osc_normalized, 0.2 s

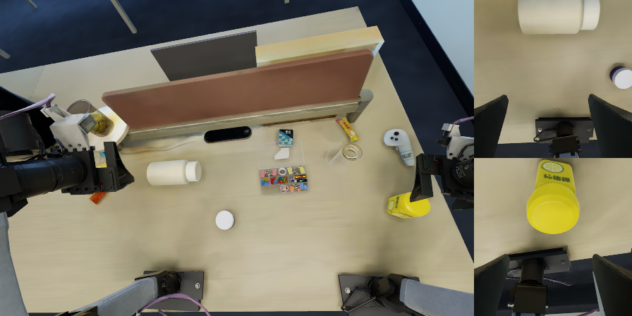R 227 -423 161, -2 1 -100, -24 -97 0, 87. L 277 352 318, 47 0 -88, 0 -100 0, 87. Camera 149 -11 715, 37 14 -92, -1 -99 -15

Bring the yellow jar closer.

[0.000, 0.000, -0.028, 0.000, 0.000, 0.000, -1.00, 0.000, 0.000, 0.000, 0.000, 0.000, 0.000, -1.00]
